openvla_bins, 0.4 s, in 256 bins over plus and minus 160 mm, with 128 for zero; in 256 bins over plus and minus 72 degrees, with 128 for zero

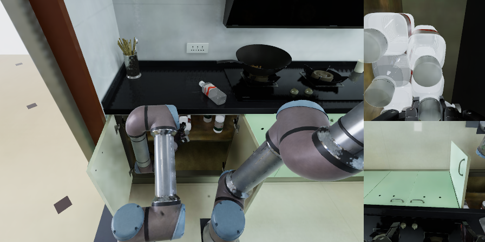R 537 -127 435, 10 33 94, -100 5 8, 88. L 13 31 1203, 41 -63 66, 1 -72 -70, 31. Camera 583, 1 -75 -66

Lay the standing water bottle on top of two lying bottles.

128 128 128 128 128 128 255 128 130 130 128 128 128 139
